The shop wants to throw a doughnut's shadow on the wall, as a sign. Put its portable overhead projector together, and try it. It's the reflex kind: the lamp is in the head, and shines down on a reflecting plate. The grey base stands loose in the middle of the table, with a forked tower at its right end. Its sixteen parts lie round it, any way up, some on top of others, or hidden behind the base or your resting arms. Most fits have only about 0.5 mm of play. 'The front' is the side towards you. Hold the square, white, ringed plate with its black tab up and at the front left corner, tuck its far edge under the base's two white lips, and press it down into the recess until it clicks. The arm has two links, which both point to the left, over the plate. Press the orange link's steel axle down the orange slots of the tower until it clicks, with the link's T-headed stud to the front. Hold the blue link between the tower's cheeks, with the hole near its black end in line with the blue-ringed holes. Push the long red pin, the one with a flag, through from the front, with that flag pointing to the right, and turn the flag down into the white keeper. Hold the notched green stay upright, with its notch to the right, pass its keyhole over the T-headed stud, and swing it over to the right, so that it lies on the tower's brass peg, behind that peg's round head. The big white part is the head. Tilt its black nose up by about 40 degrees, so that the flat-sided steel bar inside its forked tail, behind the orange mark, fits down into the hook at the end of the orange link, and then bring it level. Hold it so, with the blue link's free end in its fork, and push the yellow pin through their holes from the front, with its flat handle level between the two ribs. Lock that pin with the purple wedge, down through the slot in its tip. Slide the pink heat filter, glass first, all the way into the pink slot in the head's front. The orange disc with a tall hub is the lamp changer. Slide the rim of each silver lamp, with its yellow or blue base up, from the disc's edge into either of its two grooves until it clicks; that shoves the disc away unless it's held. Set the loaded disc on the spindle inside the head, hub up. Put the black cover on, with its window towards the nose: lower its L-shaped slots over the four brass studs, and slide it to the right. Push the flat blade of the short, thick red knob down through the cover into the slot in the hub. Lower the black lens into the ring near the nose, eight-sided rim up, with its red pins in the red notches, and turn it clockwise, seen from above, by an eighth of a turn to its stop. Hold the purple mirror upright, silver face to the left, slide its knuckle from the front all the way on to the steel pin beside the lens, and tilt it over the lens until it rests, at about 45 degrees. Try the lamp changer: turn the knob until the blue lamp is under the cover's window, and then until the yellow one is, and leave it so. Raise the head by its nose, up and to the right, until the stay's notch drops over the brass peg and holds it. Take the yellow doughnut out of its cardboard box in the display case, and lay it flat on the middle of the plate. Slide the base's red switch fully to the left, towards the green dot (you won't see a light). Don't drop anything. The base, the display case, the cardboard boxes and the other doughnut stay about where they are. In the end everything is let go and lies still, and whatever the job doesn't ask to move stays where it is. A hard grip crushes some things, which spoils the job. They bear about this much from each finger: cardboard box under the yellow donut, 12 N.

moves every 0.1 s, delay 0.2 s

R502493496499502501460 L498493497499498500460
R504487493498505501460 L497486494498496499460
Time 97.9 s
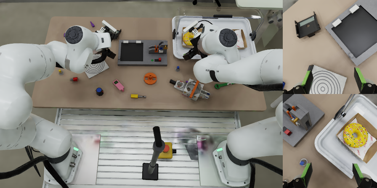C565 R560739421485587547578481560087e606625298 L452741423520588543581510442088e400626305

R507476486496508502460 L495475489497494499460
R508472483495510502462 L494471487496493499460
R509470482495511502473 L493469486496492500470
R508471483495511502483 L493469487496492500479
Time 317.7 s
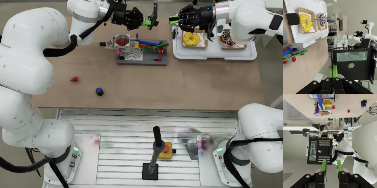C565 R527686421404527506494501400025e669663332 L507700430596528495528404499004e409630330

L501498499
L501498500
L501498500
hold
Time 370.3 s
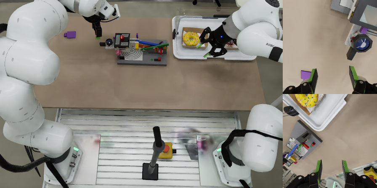C565 R565716403458591506560533427047e659643300 L436736447483599499538506408070e411634339

L486504509503482505500
L487504508504482505500
L488504508504482506500
L488504508504483506500
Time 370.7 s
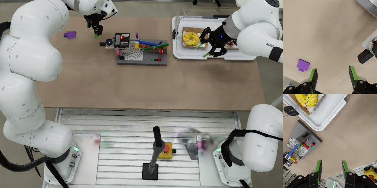C565 R565716403458591506560533427047e659643300 L431738450478598498559512420070e411635342

L488504508504483506500
L487504509505482506500
L488503508505484505500
L490503507504487504500
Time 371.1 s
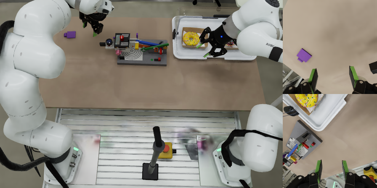C565 R565716403458591506560533427047e659643300 L426740453471596498576522439070e412637345

L492502505503489504500
L495501504501494503500
L496501504501495502500
L494501504503493502500
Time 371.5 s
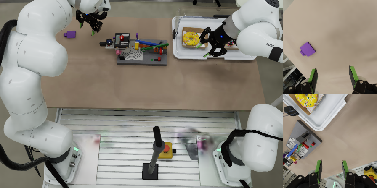C565 R565716403458591506560533427047e659643300 L422741456466594497585529456070e413639348

L492502504503492503500
L494503505503492503500
L497502503502495502500
L498500502
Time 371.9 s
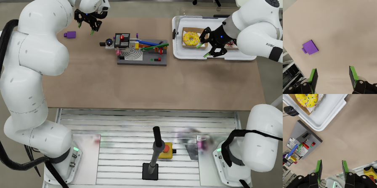C565 R565716403458591506560533427047e659643300 L420742457465594498588532466070e414640349

hold
hold
hold
hold
hold
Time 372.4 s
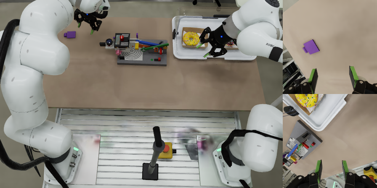C565 R565716403458591506560533427047e659643300 L420742458464593498589534468070e414640350

L494501503502492503500
L489503506505485505500
L487505509507483506500
L489505509507483505500
L488504508507483505500
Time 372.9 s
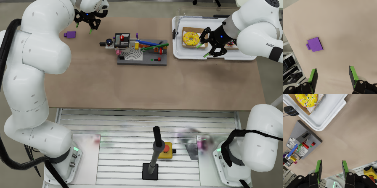C565 R565716403458591506560533427047e659643300 L416743460459591497591540487070e415642352

L488504509507484505500
L489505508508484506500
L489505507508484506500
L488504508509484506500
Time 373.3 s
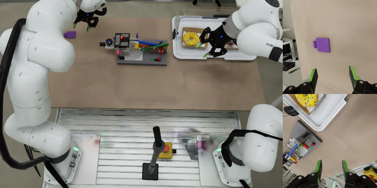C565 R565716403458591506560533427047e659643300 L411745463454588496587546515070e417645355

L488505508509484505500
L488506508509484505500
L489506507509485505500
L491505506509485506500
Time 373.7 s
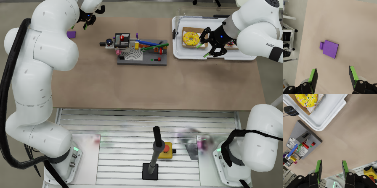C565 R565716403458591506560533427047e659643300 L406747466448585496577549541070e418648358

L495503504510485506500
L497502502510485506500
L497502501510485505500
L496503501510485505500
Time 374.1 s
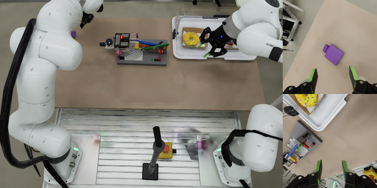C565 R565716403458591506560533427047e659643300 L403748467442581496561546564070e421650360

L497503502511485506500
L498503502511486506500
L499503501511486506500
L497502501511486506500
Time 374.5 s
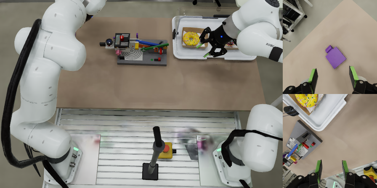C565 R565716403458591506560533427047e659643300 L402750467437578496541538583070e423653361

L498503501511486506500
L499504501512486506500
L498504500512487505500
L498503500512487505500
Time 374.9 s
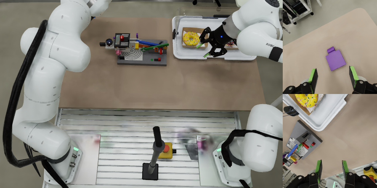C565 R565716403458591506560533427047e659643300 L401750468433574495522527594070e426655362

L498503500513487506500
L498504500513487506500
L499504500512488506500
L499502501507493503500
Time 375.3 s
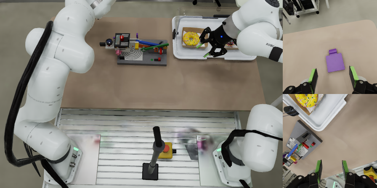C565 R565716403458591506560533427047e659643300 L400752467428569495502509600070e429657363

hold
hold
hold
hold
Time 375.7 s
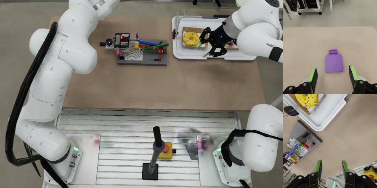C565 R565716403458591506560533427047e659643300 L400752468426567495493500600070e430659363

hold
L492508500
L485514500
L482517500500499500500
L490508501
L495504500
L495505500
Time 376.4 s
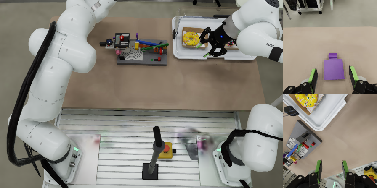C565 R565716403458591506560533427047e659643300 L395757468426567494492500600070e429660364

L491507499
L493507500
L494504500
L495504500
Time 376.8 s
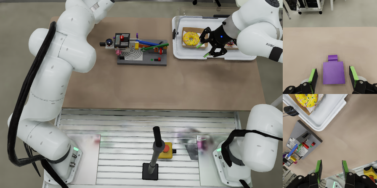C565 R565716403458591506560533427047e659643300 L392760467426567494492500600070e429660365

L494505500
L494505500
L497503500
hold
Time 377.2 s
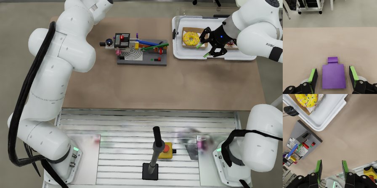C565 R565716403458591506560533427047e659643300 L390761467426567494492500600070e429660366

hold
hold
L500500500500500500460
L500500500500500500460
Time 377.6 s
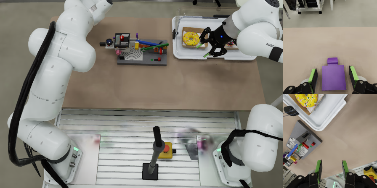C565 R565716403458591506560533427047e659643300 L390762467426567494492500600070e429661366

L500500500500500500460
L500500500500500500460
L500500500500500500460
L500500500500500500460
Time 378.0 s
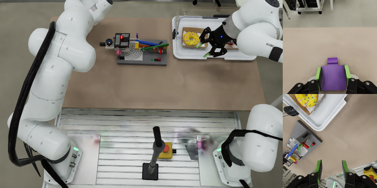C565 R565716403458591506560533427047e659643300 L390762467426567494492500600047e429661366

L500500500500500500460
L500492500500500500460
L500484500
L502474498495504499490
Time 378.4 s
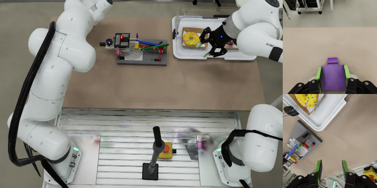C565 R565716403458591506560533427047e659643300 L390761467426567494492500600047e428660365

L505471496491508499490
L508473494488511498490
L509475493487513498490
L509476493486513498490
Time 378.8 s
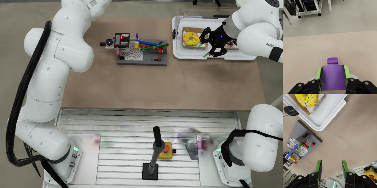C565 R565716403458591506560533427047e659643300 L391752467426567494500509600047e427656363

L509476493486513498490
L511477492486513498490
L511477492487513498490
L512478491487514499490
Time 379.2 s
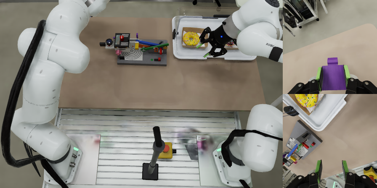C565 R565716403458591506560533427047e659643300 L395742464427568495520528594047e426651358

L512479491487514499490
L514481489486513498490
L515481489486513498490
L517483488487513498490
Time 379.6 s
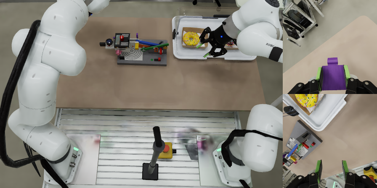C565 R565716403458591506560533427047e659643300 L401732460427568496540547578047e424646353

L519485487487514499490
L519489486486514499490
L519490486486513499490
L520493486487513498490
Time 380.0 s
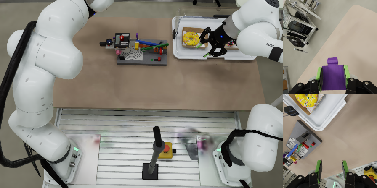C565 R565716403458591506560533427047e659643300 L409726455428569497555560558047e424642348

L522495485487513498490
L522497484487514498490
L521499485486514499490
L521500485487514499490
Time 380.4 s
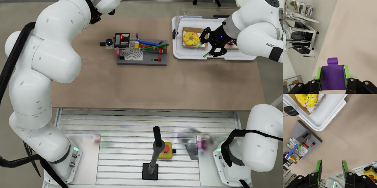C565 R565716403458591506560533427047e659643300 L416724450428570498564567536047e424640345

L521499485487513499490
L521499485487513498490
L521498485486513499490
L521500485486514499490
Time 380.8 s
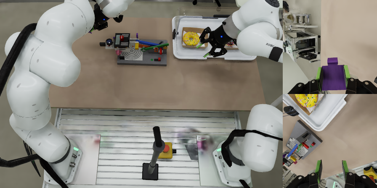C565 R565716403458591506560533427047e659643300 L425724444428570499570571509047e424639342

L522500485487514499490
L522500484487513498490
L521499484487513498490
L521501485487514499490
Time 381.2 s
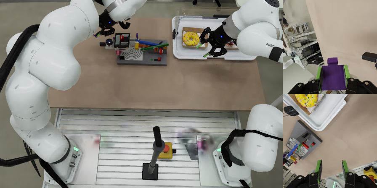C565 R565716403458591506560533427047e659643300 L435724438429570500569570480047e426638340

L522502485487514499490
L521502485487513499490
L521502486487513499490
L521504486486514499490
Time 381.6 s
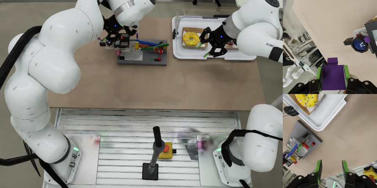C565 R565716403458591506560533427047e659643300 L445725430430571501562561451047e427638338

L522506485486514499490
L521508487487514499490
L519508489488513500490
L512505493493508500490
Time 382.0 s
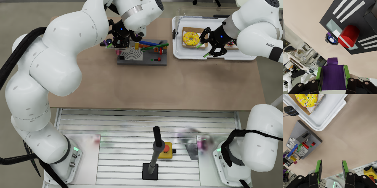C565 R565716403458591506560533427047e659643300 L453727424430572502549549428047e429638338

L510506497492508500490
L510506501489510499490
L510506501492508499490
L505504503492509499490
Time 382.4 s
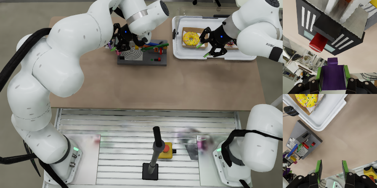C565 R565716403458591506560533427047e659643300 L458729422430571502539541417047e430639338

L502501504489512499490
L500501506487514499490
L500502507487514500490
L501502508487514500490
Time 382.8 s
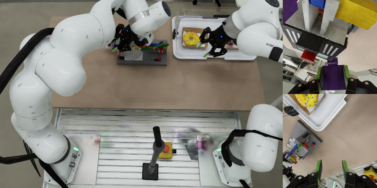C565 R565716403458591506560533427047e659643300 L460731423431572503525527407047e431640339

L501501507487515500490
L501501507487515499490
L500501507488514499490
L500501505493508500490
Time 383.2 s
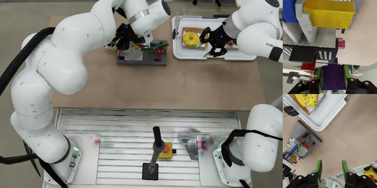C565 R565716403458591506560533427047e659643300 L460732426431572503504508400047e432641341

L500500502
hold
hold
hold
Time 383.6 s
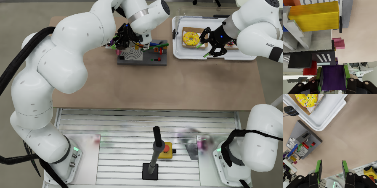C565 R565716403458591506560533427047e659643300 L460733428432573504494500400047e432642342

hold
L500499503
L500499506
L500499508
L500500508
L501500507
L501500507
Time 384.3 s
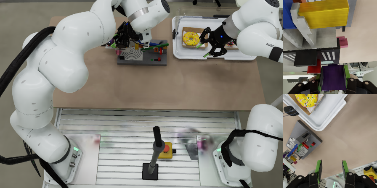C565 R565716403458591506560533427047e659643300 L460732430432573504494500400047e432642343

L500500507
L500500508
L500500508
L500500508
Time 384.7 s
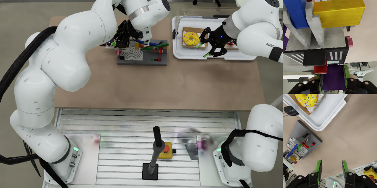C565 R565716403458591506560533427047e659643300 L460732432432573504494500400047e433644344

L500500508
L500500508
L500500508
L500500508
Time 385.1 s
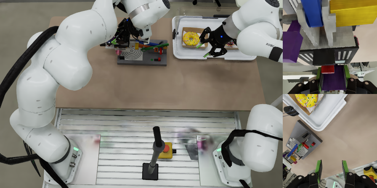C565 R565716403458591506560533427047e659643300 L460732435432573504494500400047e434645346

L500500505
L500500502
hold
hold
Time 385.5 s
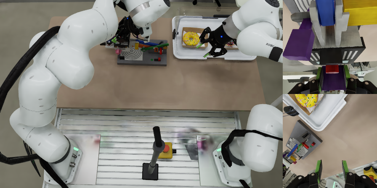C565 R565716403458591506560533427047e659643300 L461732437432573504494500400047e434646347

L499500501500500493490
L498500500499500486490
L497500500499500481490
L497501499500500482490
L498501499500500484490
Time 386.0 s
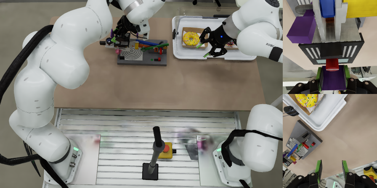C565 R565716403458591506560533427047e659643300 L460732438441581503495499400047e430643345

L498501499500500483490
L498501499499500482490
L498501499500501483490
L498501499500501483490
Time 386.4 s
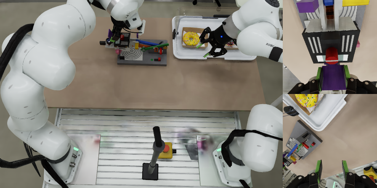C565 R565716403458591506560533427047e659643300 L459732438465594501495500400047e421636339

L498501498500500483490
L498501499499500482490
L498501499499500483490
L499501499500500490490
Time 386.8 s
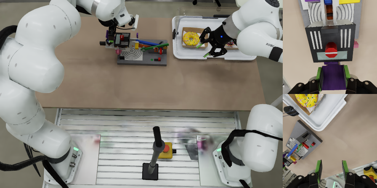C565 R565716403458591506560533427047e659643300 L458732438486599500494500400047e415632334

L500500499500500497490
hold
hold
L500499501500500500514
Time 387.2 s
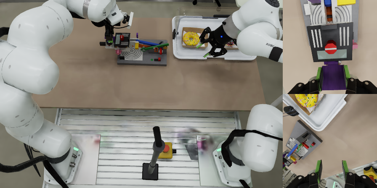C565 R565716403458591506560533427047e659643300 L458733437498600500494499400047e412631332

L500499501500500500510
L500499500500500500510
L500500500500500500505
hold
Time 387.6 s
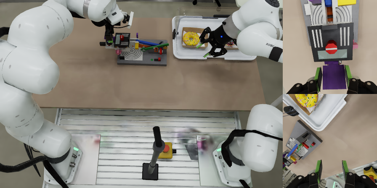C565 R565716403458591506560533427047e659643300 L458732437498600500494499400055e412631332

hold
L500492500
L501485500
L504474499500496500500
L508471498500492499500
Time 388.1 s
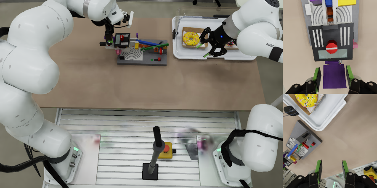C565 R565716403458591506560533427047e659643300 L458730438498600500494500400057e412631331

L516479499500488499500
L519489498500487499500
L518496499499489500500
L513497500499486499500
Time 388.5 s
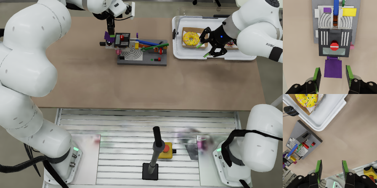C565 R565716403458591506560533427047e659643300 L463721437499600500510500401057e412631330

L509496501500483499500
L508498500500482499500
L509499499500482499500
L506499500500489499500
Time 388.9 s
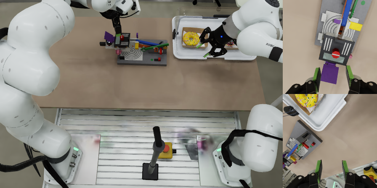C565 R565716403458591506560533427047e659643300 L467720437500600500530500405057e413631331

L505499499499490499500
L507498499499485499500
L506498500499490499500
L506498500500489499500
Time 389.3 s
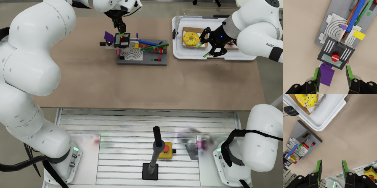C565 R565716403458591506560533427047e659643300 L469720437501600499552499414057e414631332

L506499499499484499500
L505499499500490499500
L504499499
hold
